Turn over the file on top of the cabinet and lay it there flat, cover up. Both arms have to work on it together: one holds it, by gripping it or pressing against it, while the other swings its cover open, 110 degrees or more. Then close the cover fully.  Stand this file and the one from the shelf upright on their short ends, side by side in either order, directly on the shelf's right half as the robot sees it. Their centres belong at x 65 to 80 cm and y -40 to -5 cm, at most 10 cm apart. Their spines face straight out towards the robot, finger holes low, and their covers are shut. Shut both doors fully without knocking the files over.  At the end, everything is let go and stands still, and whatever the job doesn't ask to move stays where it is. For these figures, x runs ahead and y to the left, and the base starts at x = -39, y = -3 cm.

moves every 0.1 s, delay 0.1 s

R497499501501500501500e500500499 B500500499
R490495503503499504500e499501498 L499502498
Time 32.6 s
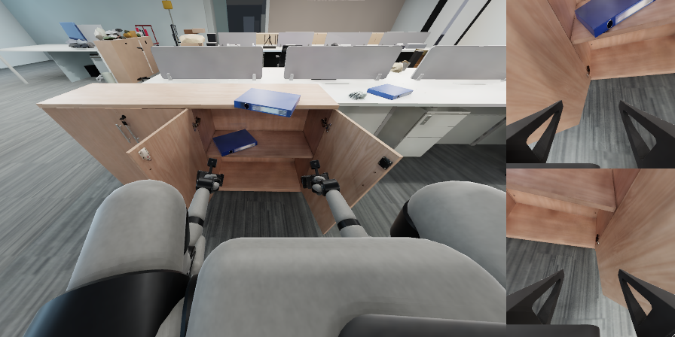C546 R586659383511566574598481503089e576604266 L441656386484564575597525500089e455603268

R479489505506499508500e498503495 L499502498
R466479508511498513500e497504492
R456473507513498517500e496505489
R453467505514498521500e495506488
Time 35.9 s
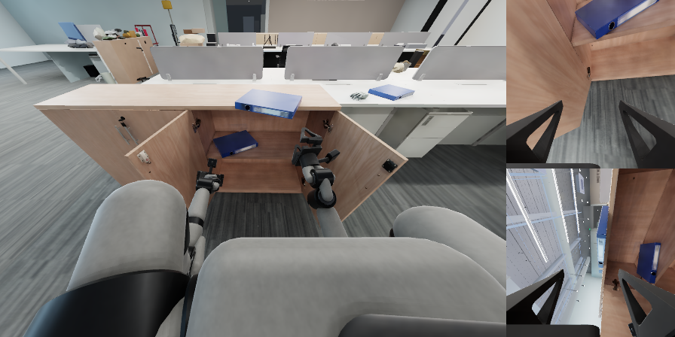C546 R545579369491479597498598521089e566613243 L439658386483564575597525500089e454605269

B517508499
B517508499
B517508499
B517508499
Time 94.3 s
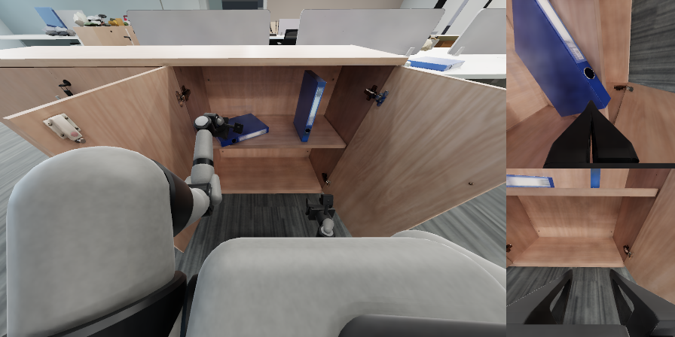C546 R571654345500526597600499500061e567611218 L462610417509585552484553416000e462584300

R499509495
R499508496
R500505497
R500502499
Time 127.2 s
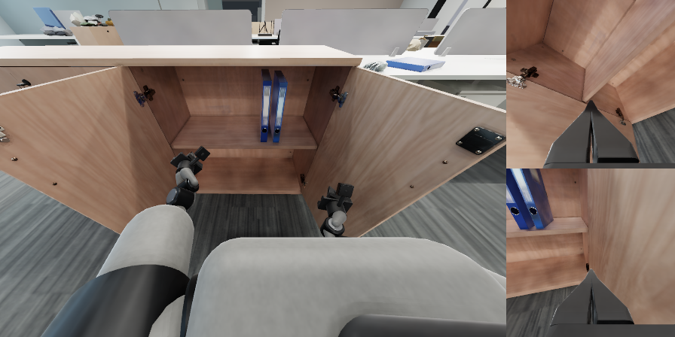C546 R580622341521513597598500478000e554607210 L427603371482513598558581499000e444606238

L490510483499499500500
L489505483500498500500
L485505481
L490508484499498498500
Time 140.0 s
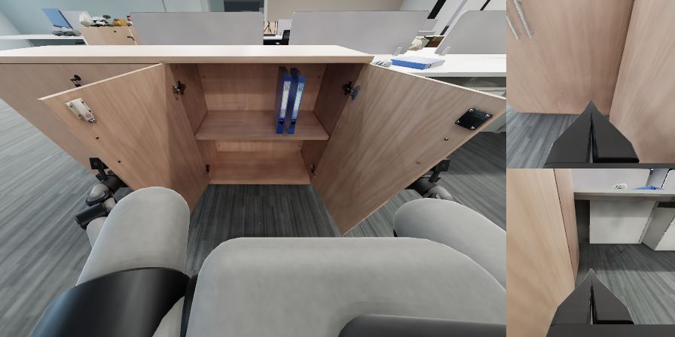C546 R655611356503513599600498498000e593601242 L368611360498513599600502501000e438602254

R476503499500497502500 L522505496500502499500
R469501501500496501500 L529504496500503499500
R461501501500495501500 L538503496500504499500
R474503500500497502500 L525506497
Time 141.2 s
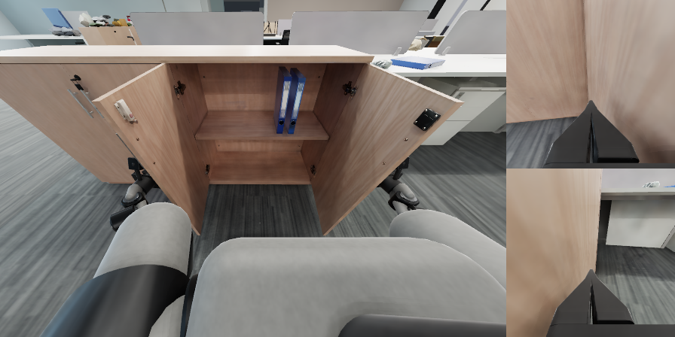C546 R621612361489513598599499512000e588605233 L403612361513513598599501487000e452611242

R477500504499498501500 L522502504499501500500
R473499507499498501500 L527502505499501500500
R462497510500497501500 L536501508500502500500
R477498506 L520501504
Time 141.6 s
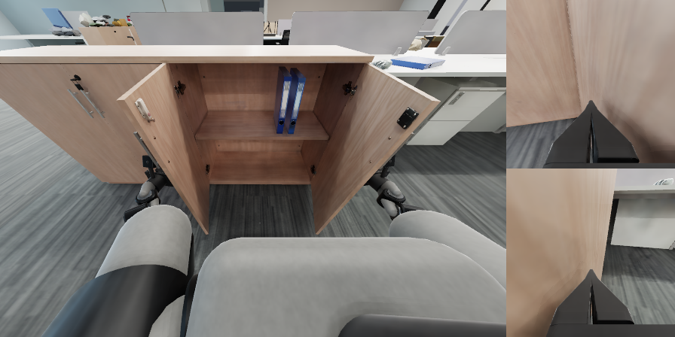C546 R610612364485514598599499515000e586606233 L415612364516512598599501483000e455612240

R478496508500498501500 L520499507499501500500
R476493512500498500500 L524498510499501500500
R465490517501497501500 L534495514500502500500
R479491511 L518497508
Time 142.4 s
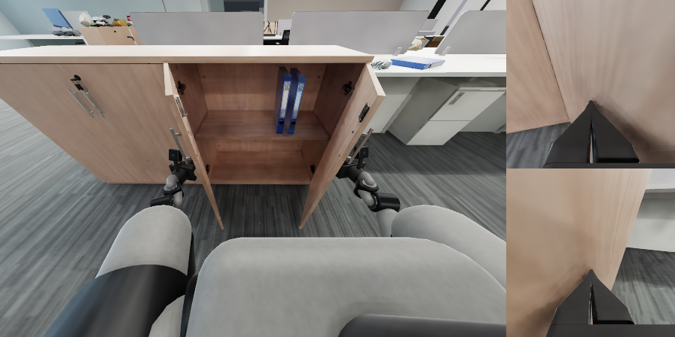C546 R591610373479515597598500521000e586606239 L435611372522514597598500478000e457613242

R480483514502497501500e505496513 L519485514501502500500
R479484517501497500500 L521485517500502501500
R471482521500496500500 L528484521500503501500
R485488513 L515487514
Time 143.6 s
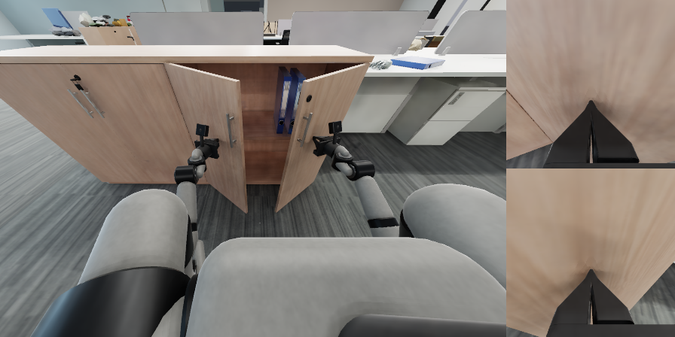C546 R567595393467515593594500534000e587601261 L460596392534515593594500466000e456609261

R486479517501497501500 L511479518502502500500
R484482521500496501500 L514482522500503500500
R479479526500495501500 L519482527499504500500
R486483517501497501500 L511481518
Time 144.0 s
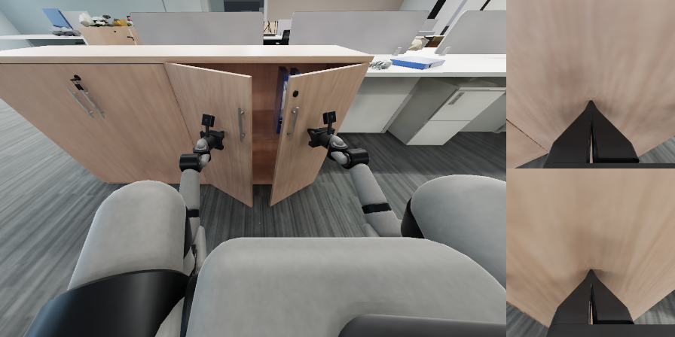C546 R562589400463514592593500538000e587598270 L466591399538515591592500461000e455605270

R485480518501497501500 L512479520502502500500
R483483523500496500500e497482526 L514481524501503501500
R479480527500494501500e495478531 L519481529500504500500
R486481518501496501500 L512480519501503500500
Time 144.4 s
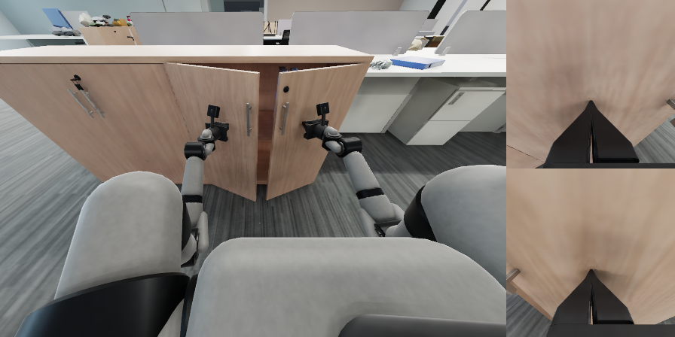C546 R557584409459516590591499542000e585592279 L471586408542515590591500458000e455600279

R486480519502496501500 L513478521502504500500
R484485524500495501500 L513482526501504501500
R482484529500495501500 L516483532500505500500
R486481519501497501500 L512481520502503500500
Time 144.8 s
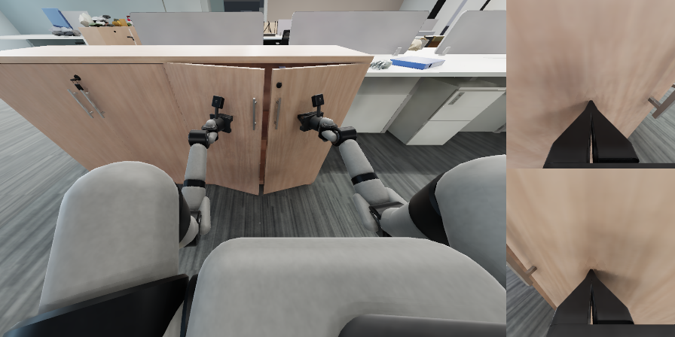C546 R553580418454516588589500546000e583585288 L476582417547516587588499453000e456593288

R487482519502497501500 L511480520503503500500
R489488521501496501500 L510485523502503500500
R489492522500496501500 L509491525500503500500
R490490512501497501500 L507488515
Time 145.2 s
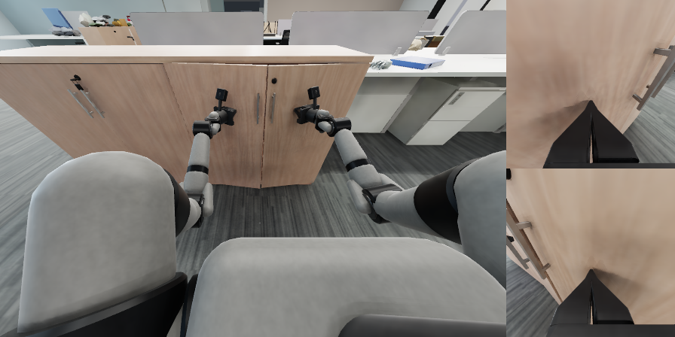C546 R550577426451515586587500550000e579579295 L479578425550514585586500449000e458585295

R492490510 L505488513501501500500
R494495511 L503493513500501501500
R494497512499498501500 L502496513500501500500
R494495509 L502493511
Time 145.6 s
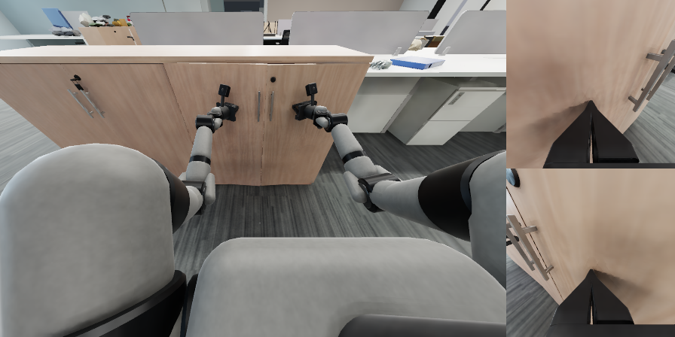C546 R548576430449515585586499551000e576574300 L481576430552514584585500447000e459579300

R496492507 L501494509501501500500
R497493507 L501494508
R496496507 L500495508
R496496505 L500495506
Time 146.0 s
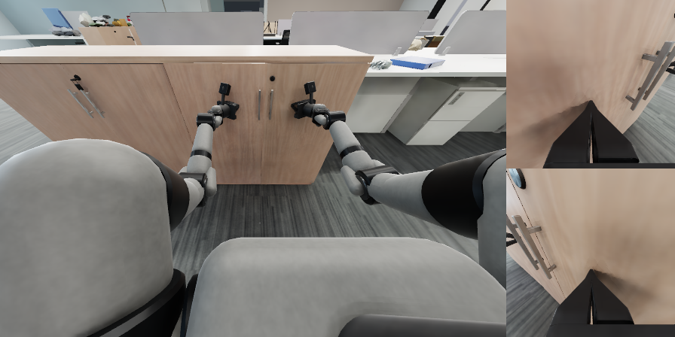C546 R548575433449515585586499552000e574570302 L481576433553514584584500446000e461575303

R496496504 L501495506
R496496506 L501495507
R497496504 L501496505
R497496502 L500496502
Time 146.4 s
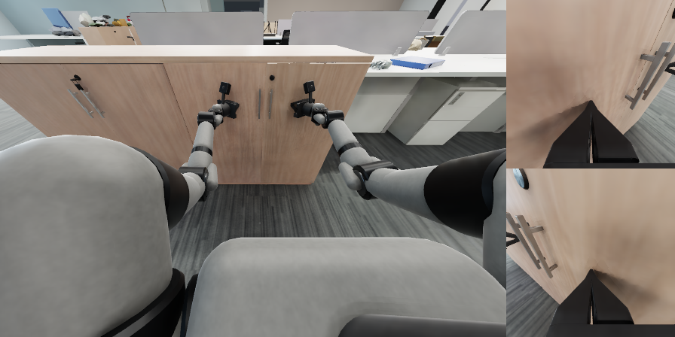C546 R547575434449515585586499552000e572568304 L481575435553514584585501447000e461572304

R497496500 L500496501
R497496500 L500497501
R497497500 L500497501
R497497500 L500497500
R498497500 L501497500
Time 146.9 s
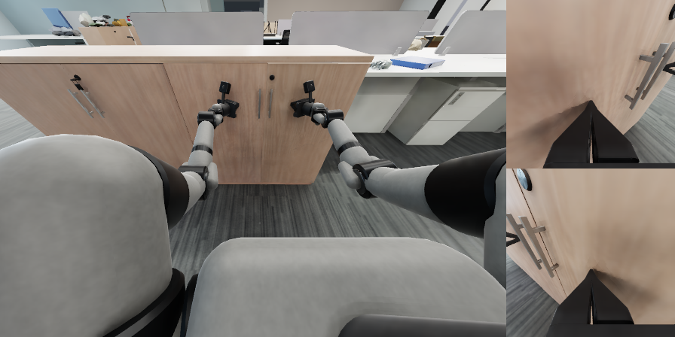C546 R547574434449514585586500552000e572568304 L481575435553514584585501447000e462572305

R499498500
hold
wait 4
R500499489500500500514 L500499490500500500514
R500499479500500500505 L500499480500500500505
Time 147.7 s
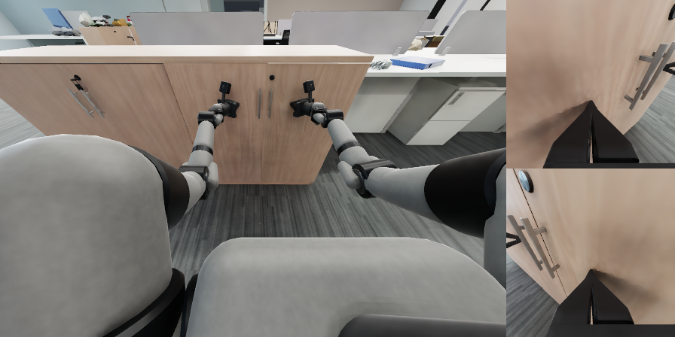C546 R546573433448513584585500553001e573571302 L482573434553513584584501446001e461575303

R503503469500500500527 L499503469499500500527
R507510465498501499521 L496511464498499500522
R505511468498501499516 L496513467498499500516
R503507473499501499531 L498509473498499500531
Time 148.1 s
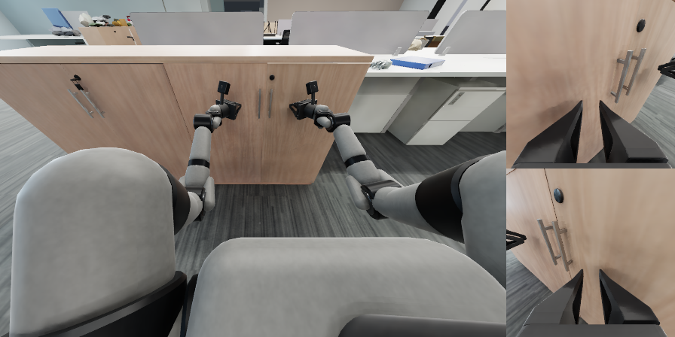C546 R546572421447512584585500553027e580580294 L482572422553512584584501446027e458586295

R502506476499501499530 L499506477498499500530
R502505479499500499518 L500504480499500501518
R503505483 L501505483
R504504487 L501506486
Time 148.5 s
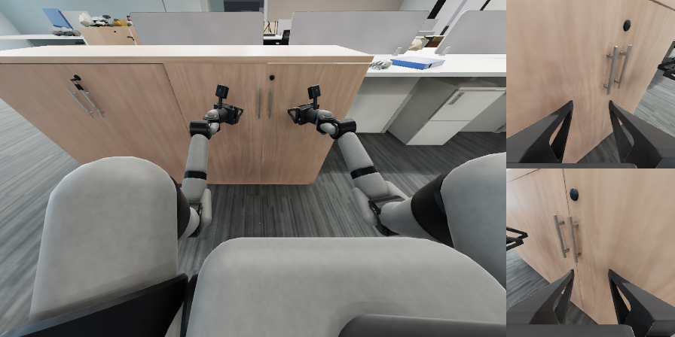C546 R545573413447513584584499554056e584585288 L481573414553513584584502446056e456592289

R503502492 L501505491
R502502493499501500514 L501504493499500500514
R503501493499501500514 L501503492499500500514
R503501492499501500508 L501502491499500500508
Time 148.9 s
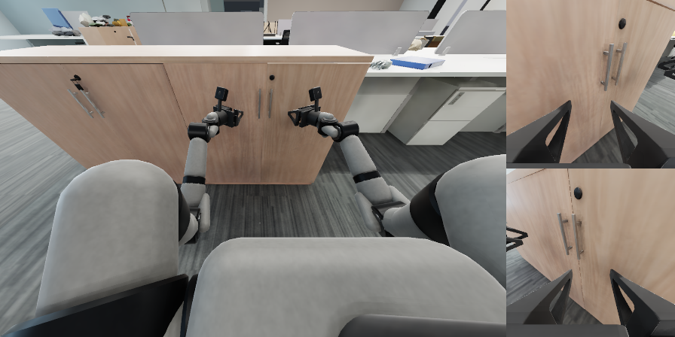C546 R546573410447513584584500554069e585587285 L481573411553513584584502446069e455594286

R503502492 L500503492
R502502492 L500504492
R502502495 L500503494
R503502498 L500503497
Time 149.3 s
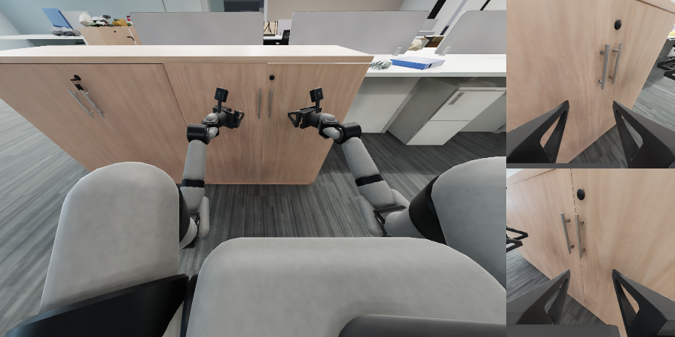C546 R546573407447513584585500553069e586588284 L482573408553513584584501446069e455595285

R503501499 L500503499
R502500499 L500502499
R502501499 L500502499
L500502499
L500502499
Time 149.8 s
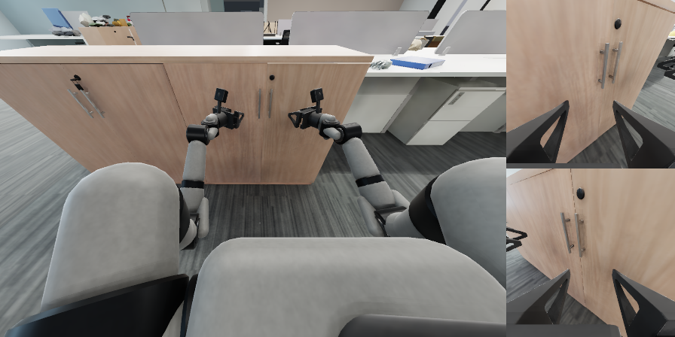C546 R546574407448513584585500553069e586588283 L481574408553513584584501447069e454595284

hold
hold
hold
hold
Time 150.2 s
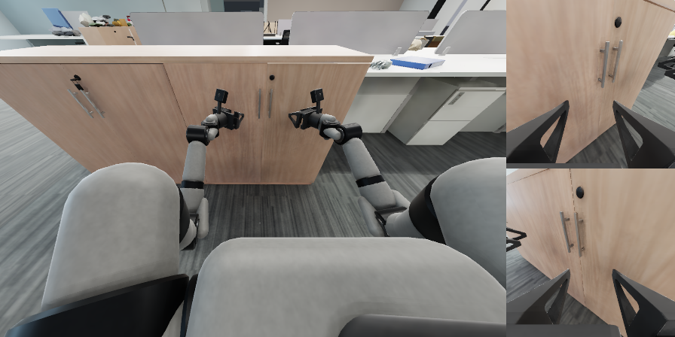C546 R546574407448513584585500553069e586588283 L481574408553514584584501446069e454596284

hold
hold
hold
hold
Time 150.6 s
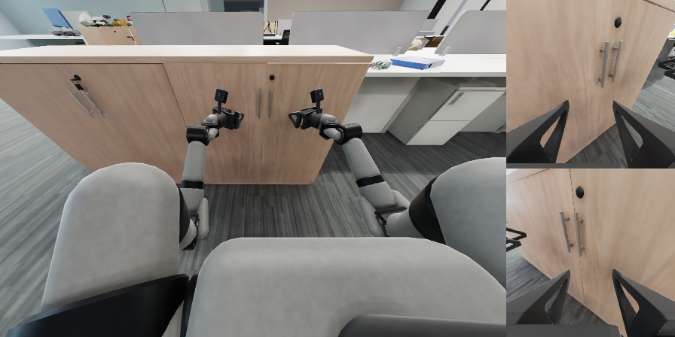C546 R546574407448513584585500553069e586588283 L481574408553514584584501446069e454596284

hold
hold
hold
hold
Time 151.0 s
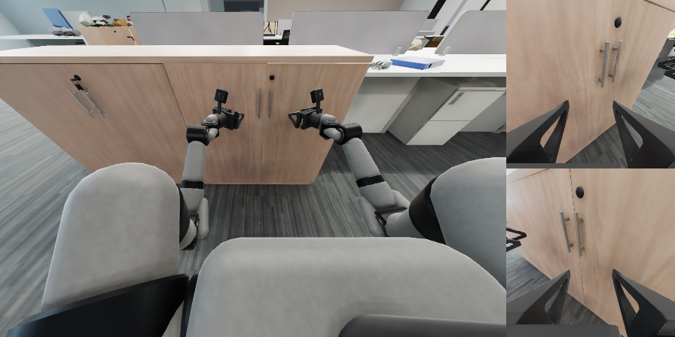C546 R546574407448513584585500553069e586588283 L481574408553514584584501446069e454596284

hold
hold
hold
hold
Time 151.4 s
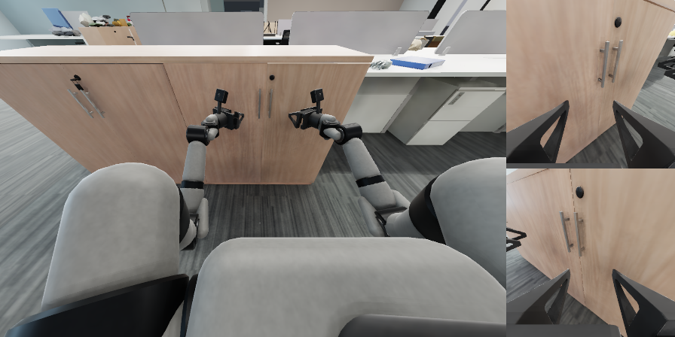C546 R546574407448514584585500553069e586588283 L481574408553514584584501446069e454596284

done
